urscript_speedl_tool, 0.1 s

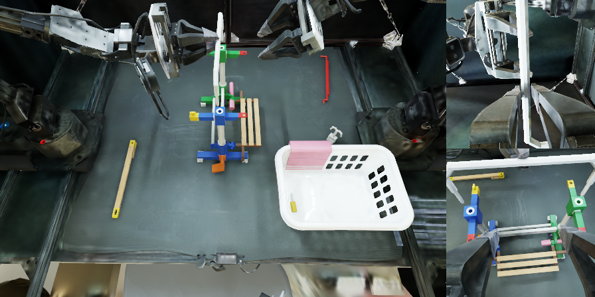R 73 362 448, -83 56 5, 6 1 100, 59. L -26 356 451, 100 -2 -5, 2 100 0, 8. Camera 674, -2 87 50, 100 2 0

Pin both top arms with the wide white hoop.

speedl(in_tool([0.021, 0.010, 0.024, -0.03, -0.09, -0.03]), a=5) # right
rq_move(0) # right
speedl(in_tool([0.003, -0.004, -0.001, 0.00, 0.00, 0.00]), a=5) # left
rq_move(255) # left
